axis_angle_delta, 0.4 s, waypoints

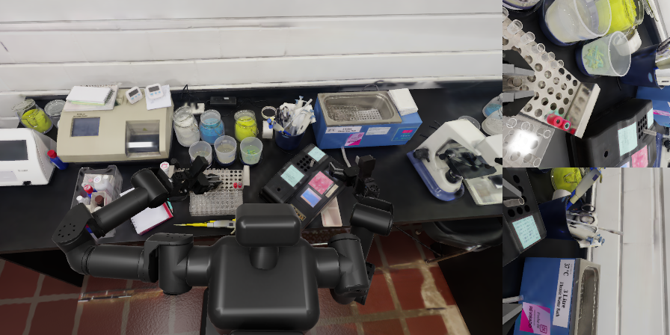R 457 -325 189, 92 26 -27, 28 -96 1, 107. L 402 169 89, 43 -66 -62, -83 -55 0, 19. Camera -180 44 1131, 53 -1 -85, 1 -100 2

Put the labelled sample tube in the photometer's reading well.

left position: 2.1 -0.6 3.2; rotation: 0.19 0.07 -0.98 13.5; gripper: 1.9
